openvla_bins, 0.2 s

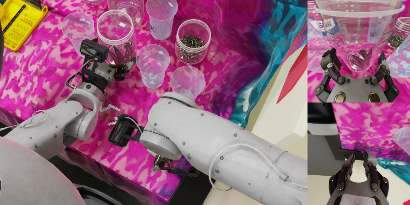R 30 116 837, 0 31 95, 40 -87 29, 27. L -102 -153 994, 40 -81 43, 92 38 -14, 113. Camera 946, 0 -32 -95

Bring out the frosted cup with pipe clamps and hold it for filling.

128 128 128 128 128 128 60 123 140 122 128 128 128 241
